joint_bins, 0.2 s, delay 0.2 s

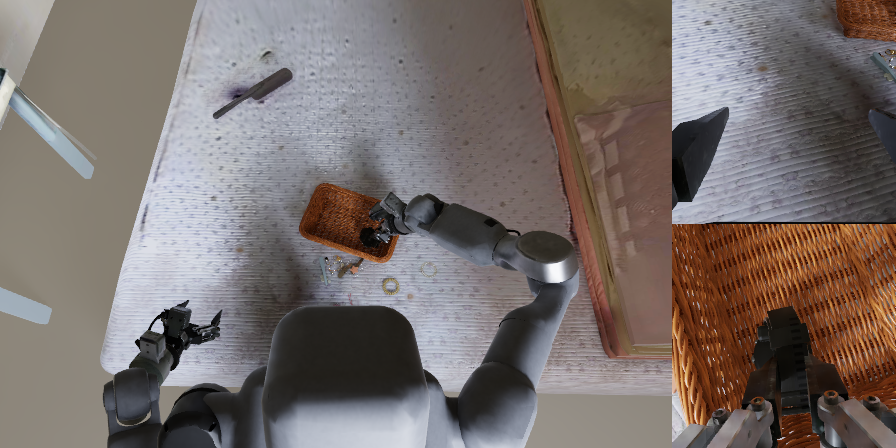R joints 15 56 -83 70 70 -28 -16, 581 -97 69, 23 36 -91, 85 -53 0, 19. L joints 115 -75 -72 -135 -20 31 38, 290 340 252, 77 -21 -60, -25 -97 1, 88. Camera -34 6 1380, 44 1 -90, 2 -100 0

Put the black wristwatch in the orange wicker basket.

128 128 128 129 128 128 129 167 128 128 128 128 128 128 128 255
